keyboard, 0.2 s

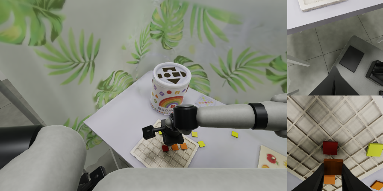R 105 561 273, -1 100 -2, -11 1 99, 24. L -130 594 119, 60 71 37, 53 0 -85, 0. Base. Camera 619, 0 72 69, 100 0 0

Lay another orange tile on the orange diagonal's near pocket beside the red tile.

R> a25 f2 s4 x4
